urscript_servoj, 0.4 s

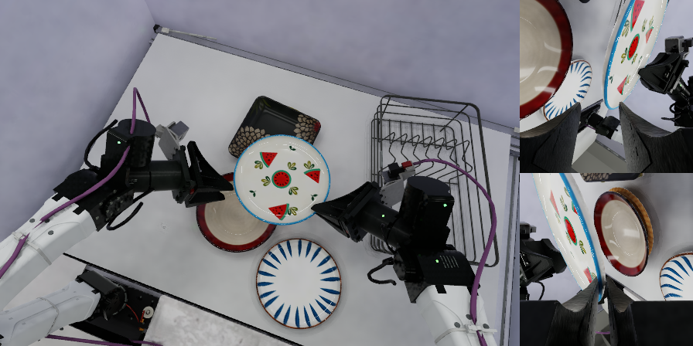R joints 17 88 62 -19 -38 59, 322 -73 181, 35 74 -57, -25 -51 -82, 7. L joints -11 72 49 -20 36 -65, 292 126 186, 48 -69 -54, 36 -41 84, 40. Camera 155 -5 774, 31 11 -94, 33 -94 0
servoj([0.2929, 1.5409, 1.0737, -0.3394, -0.6672, 1.0223]) # right
rq_move(236) # right
servoj([-0.1897, 1.2589, 0.8532, -0.3421, 0.6370, -1.1259]) # left
rq_move(144) # left

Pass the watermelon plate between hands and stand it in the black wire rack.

rq_move(255) # right
servoj([-0.2638, 1.3614, 0.8494, -0.1778, 0.5746, -1.2017]) # left
rq_move(146) # left
